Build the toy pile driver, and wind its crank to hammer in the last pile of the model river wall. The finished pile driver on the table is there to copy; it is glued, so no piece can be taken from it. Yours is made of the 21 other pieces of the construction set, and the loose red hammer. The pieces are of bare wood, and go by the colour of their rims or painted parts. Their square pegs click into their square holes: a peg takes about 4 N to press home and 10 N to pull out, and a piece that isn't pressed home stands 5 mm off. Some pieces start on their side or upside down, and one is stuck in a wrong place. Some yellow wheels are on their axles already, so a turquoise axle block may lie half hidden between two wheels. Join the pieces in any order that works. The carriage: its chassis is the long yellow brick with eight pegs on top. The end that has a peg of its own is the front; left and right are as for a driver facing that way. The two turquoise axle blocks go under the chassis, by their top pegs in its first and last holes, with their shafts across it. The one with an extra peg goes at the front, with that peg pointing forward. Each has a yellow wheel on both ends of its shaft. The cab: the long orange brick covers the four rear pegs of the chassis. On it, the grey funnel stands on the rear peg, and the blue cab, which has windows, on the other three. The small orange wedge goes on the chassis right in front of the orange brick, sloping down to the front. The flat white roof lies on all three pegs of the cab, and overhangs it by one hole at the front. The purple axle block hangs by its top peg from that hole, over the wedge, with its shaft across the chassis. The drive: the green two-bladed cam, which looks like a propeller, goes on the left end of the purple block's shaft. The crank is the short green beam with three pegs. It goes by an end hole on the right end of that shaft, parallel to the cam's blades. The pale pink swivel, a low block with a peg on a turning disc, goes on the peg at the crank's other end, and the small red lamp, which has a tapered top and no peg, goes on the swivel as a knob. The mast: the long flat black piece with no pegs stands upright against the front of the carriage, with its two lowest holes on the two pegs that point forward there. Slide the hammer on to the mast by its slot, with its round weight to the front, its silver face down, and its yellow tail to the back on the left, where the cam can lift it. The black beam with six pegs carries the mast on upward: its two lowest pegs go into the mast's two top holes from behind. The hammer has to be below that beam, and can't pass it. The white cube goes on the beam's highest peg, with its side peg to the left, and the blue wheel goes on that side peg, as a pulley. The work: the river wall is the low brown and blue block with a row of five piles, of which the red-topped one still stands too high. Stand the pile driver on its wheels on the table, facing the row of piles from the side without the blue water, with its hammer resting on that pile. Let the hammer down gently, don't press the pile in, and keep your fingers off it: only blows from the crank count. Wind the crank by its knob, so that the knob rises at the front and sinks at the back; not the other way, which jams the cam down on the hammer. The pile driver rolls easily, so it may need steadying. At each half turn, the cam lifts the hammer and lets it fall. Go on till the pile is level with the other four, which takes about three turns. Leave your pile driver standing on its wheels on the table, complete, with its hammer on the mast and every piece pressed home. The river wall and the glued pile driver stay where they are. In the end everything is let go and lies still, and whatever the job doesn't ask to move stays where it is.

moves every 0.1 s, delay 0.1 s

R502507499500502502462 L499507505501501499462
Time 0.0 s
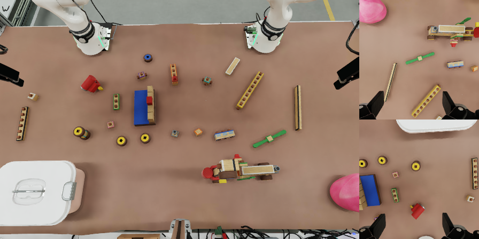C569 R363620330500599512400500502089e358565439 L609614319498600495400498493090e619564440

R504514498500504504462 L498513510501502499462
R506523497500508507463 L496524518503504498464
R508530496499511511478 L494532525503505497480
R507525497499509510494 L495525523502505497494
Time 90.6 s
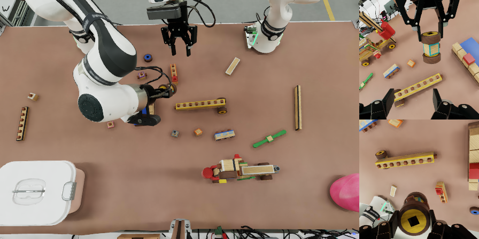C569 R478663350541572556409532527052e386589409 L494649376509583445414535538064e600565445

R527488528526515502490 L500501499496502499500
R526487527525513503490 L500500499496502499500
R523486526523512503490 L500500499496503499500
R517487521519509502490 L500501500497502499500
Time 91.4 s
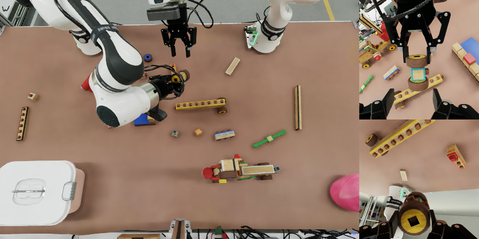C569 R490661361550555567416512553052e388592408 L493650376509581442415537539064e600565444

R506487512509503499490 L501498498
R506487511508502499490 L501498499
R506486511508502499490 L501498500
R506485511509502499490 L501498500
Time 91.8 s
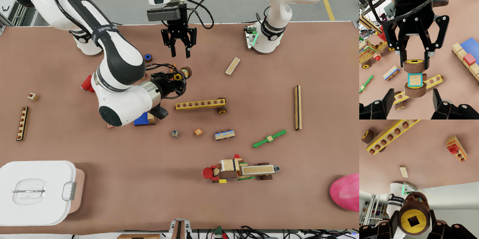C569 R492660363551552568417509555052e388592408 L493650375509581442415537539064e600565444

R506485511509502499490 L501498500
R504487509507502498490 L501498500
R503489507506501498490 L501498500
R502490506505501498490 L501498500
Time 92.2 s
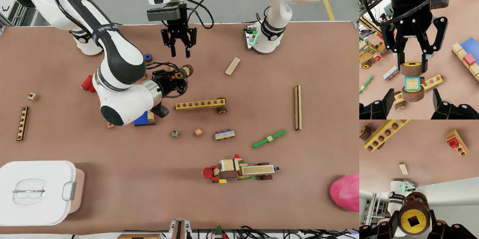C569 R493659364551550569417507556052e388592408 L493650376509581442415537538064e600565445

R502490506505501498490
R502490506505501498490
R502490506505501498490
R500491505504501499490
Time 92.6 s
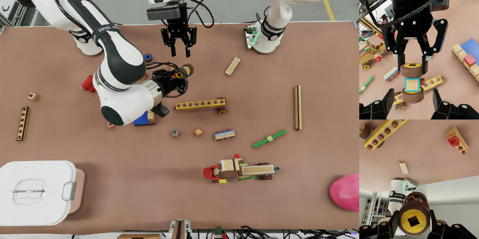C569 R494658365552549570418506557052e388592408 L493649375509581442415537538064e600565445

R499493502503500499490
R498495501
R498497500
hold
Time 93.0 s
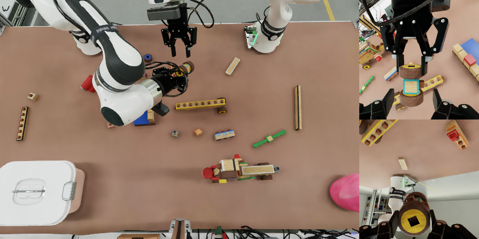C569 R493656365552547571418505557052e388592407 L494649375509581442415537538064e600565445

hold
hold
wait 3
L501505497500500499512
L502509494500500499512
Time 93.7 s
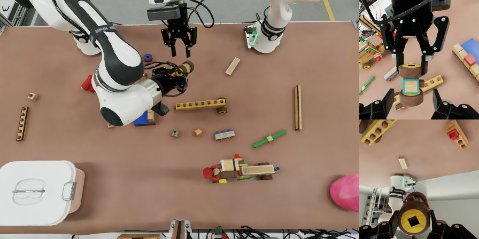C569 R493656365553546572418505557052e388592407 L494649375509581442415537538064e600565445

L503516489500500499511
L503521485
L499519487
L496521489
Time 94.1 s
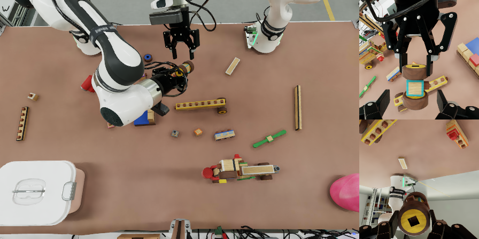C569 R493656365553546572418505557052e388592407 L497652372511580440416539537076e600565444

L493520491
L492521492
L491521492
L491518494
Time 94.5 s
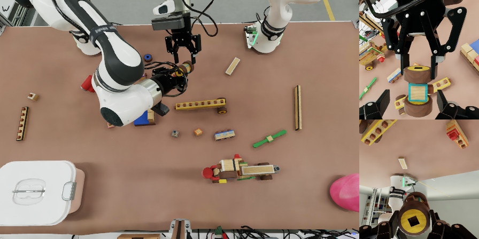C569 R493656365553546572418505557052e388592407 L498655370511579440416540537076e600566443

L491517495
L490516495
L491517494
L491516495
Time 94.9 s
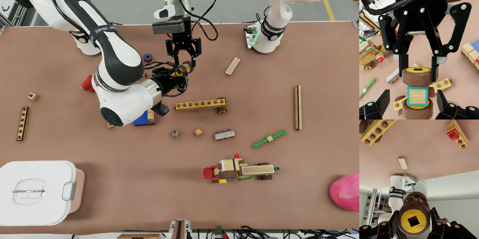C569 R493656365553546572418505557052e388592407 L498657368511579440416540537076e600566441

L491515496
L490514497
L490512498
L491511499
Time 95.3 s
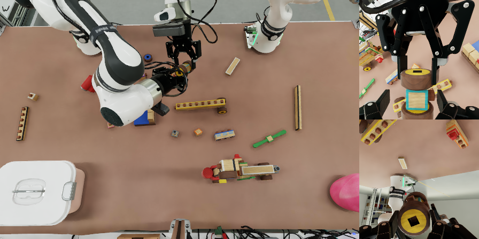C569 R493656366552546572418505557052e388592407 L498659367511579440416539537076e600567439

L492508499
L492506499
L493505499
L494503499
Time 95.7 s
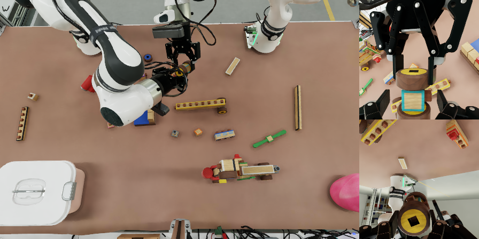C569 R493656365552546572418505557052e388592407 L497660367510580441416539538076e599567438

L496502499
hold
hold
L502498501
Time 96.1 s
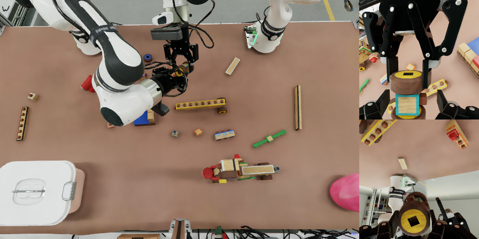C569 R493656365552546571418505557052e388592407 L495662367509581442415537539076e599568435

L503497501
L503498501
L503498501
L502498501
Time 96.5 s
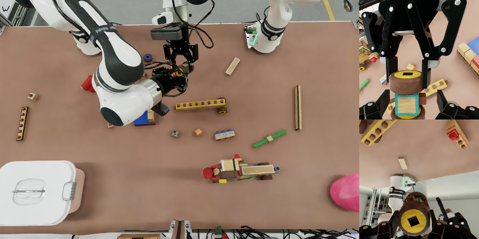C569 R493656365552546571418505557052e388592407 L495662367509581442416537539076e599568435

L502498500
L502498500
L502498500
L502498500499499500460
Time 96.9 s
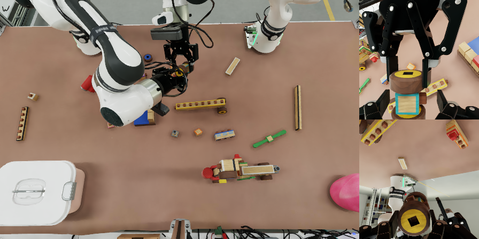C569 R493656365552546571418505557052e388592407 L495662367510581442416538538076e599568435

L502498500499499500460
L501498500499500500460
L501498500499500500460
L500498501499500500460
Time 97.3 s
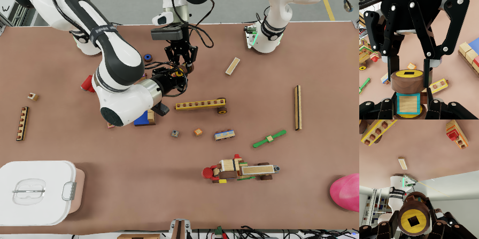C569 R493656365552546571418505557052e388592407 L495662367510581442415538538044e599568435

L500498501499500500460
L500498501499500500460
hold
hold
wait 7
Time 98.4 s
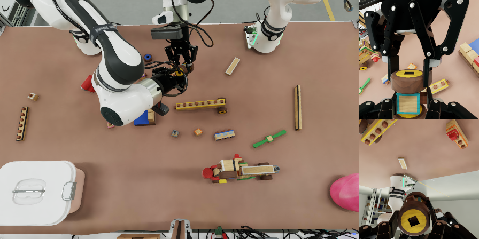C569 R493656366552546571418505557052e388592408 L496661367510580441415538537043e598568435

hold
R500502499
R499501499
R499502499
R499501499
R499501499
R500501499
R499501499
R500501500
R500500500
R500500500500500500533
R500500500500500500533
R500500500500500500533
R500499501500500500526
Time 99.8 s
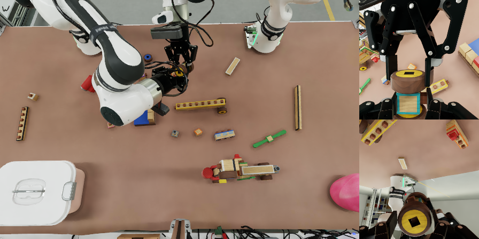C569 R493656365552547571418505557064e388592408 L495661367510580441415538537043e599568436

R501499503500500500514 L503503498
R501498503 L504505497
R501498503 L504507497
R501498503 L503506497
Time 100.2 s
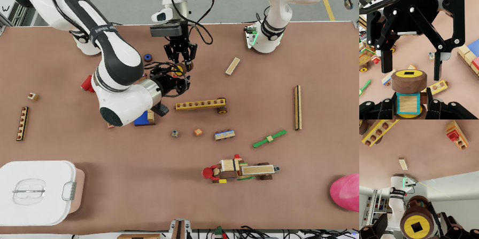C569 R493656365553547571418505557085e388592407 L495660368510580440415538537043e599568437

R501498503 L502505498
R501498503 L500504499
R501499502 L499503500
L498503500
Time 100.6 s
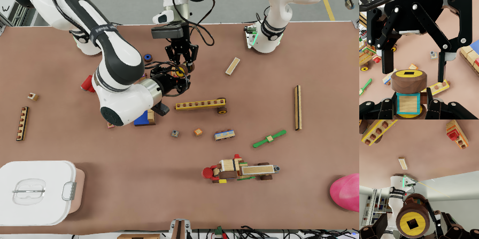C569 R494656365552546571418505557085e388592408 L496660367510580440415539537043e599568437

L497502501
L497502501
L497502501
L497502501
L497502501
L498502500
L498501500
L498499500
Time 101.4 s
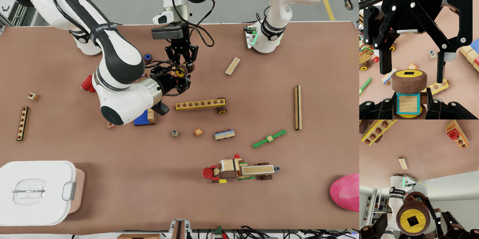C569 R494656366553547571418505557085e388591408 L496661367510580441415538537043e599568436

L498498500
L499498500
hold
hold
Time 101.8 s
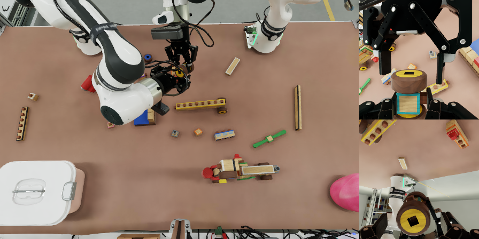C569 R494656366553547571418505557085e387591408 L496661367510580441415538537043e599568436

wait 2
R495496494 L506496501
R491492488 L512491501
R487489483500500501500 L520486501
R485487480499500503500 L529479500
R485490481498502507467 L538473500
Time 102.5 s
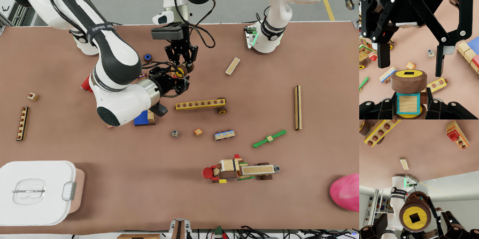C569 R492654363554547570419505558085e387591408 L496661367509582444415536539043e599568438

R486495483497503511467 L544470501496500497490
R488505486495505516467 L548469502494500497490
R490512489493507519483 L550470502493499497490
R496522491492510521500 L552470500493499497490
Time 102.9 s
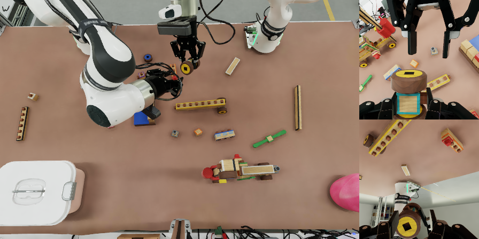C569 R488653357552556565423497564052e386590409 L503654368508584446415534541043e603564452

R499529495491512521500 L554469499494499497490
R500537499491513521500 L555468499494499498490
R499541502491514521500 L555466500495499498490
R499544504492515521500 L554467502495499499490
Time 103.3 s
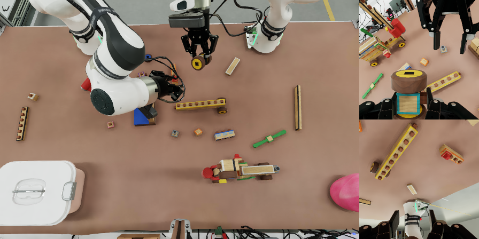C569 R490662355547570553434488575052e389587413 L515646367509583445416536540043e606563468

R499545505492515520500 L553468503495499499490
R499547505491516520500 L546473504496499500490
R499548505491516519500 L540478504496499500490
R500548505490517518500 L529485504497499500490
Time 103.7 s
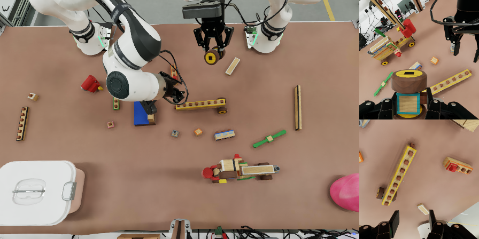C569 R492674356542581541449483585052e391584418 L524639367510582443416537539043e610564478

R500547506490517517500 L521492504
R501546505490517517500 L516496504
R501545505489517516500 L514498503
R501544504489517515500 L513498503
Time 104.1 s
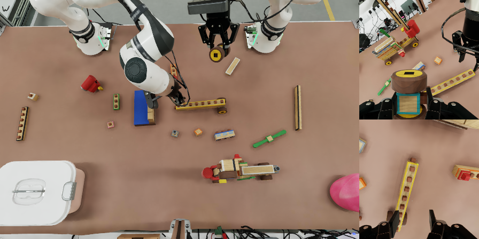C569 R493689357534591526469485594052e396583423 L527637367510581443416538539043e612564482

R502543503489517514500 L513497503
R501531501492511510500 L512496502
R502530498492510509500 L509496502
R502528495492509508500 L506496502
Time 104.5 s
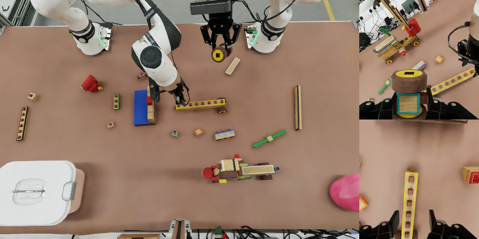C569 R495699360526596512487491599052e400584427 L530637367510581443416538538043e612565483

R501526494493508508500 L502498502
R503525496494506507500
R503523496495505506500 L498501499
R503521495495504505500 L497502498
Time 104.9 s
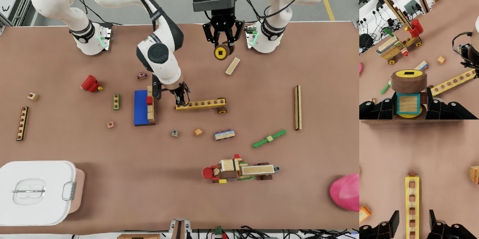C569 R495706360521598504497497600052e404585429 L531636368511580441416539537043e613566487

R502518495496502504500 L497502498
R502516495497500503500 L497502498
R502515496498499503500 L497502498
R502515496498499503500 L497502498
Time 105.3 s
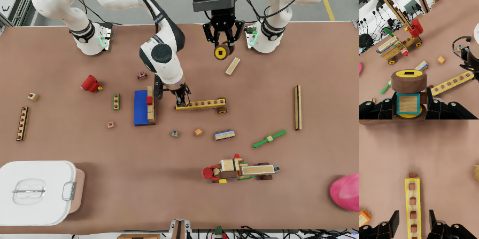C569 R495709359520598502500498600052e406587430 L531636368511580441416539537043e613566487

R502516496498499503500 L497502498
R503516496498499503500 L497502498
R503513496498499502500 L497502498
R504511496 L498502498
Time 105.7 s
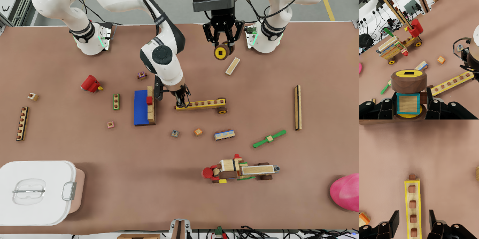C569 R495712359519598501500499600052e406588429 L531636368510580441416539538043e613566486

R504508496 L498501498
R503507497 L498499498
R503507497 L499498499
R503507497 L499498499
